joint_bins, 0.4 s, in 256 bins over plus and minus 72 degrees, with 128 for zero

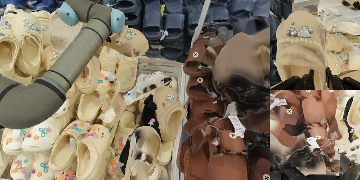R joints 45 -126 111 -94 -71 -40, 373 -366 1354, 46 2 -89, 2 100 3, 88. L joints 76 -43 44 -98 -99 -96, 831 195 1147, 7 -18 -98, -99 13 -10, 25. Camera 94 -72 1952, 51 10 -85, 20 -98 0

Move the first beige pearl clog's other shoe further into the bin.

128 128 128 128 128 128 255 128 129 132 123 128 129 1
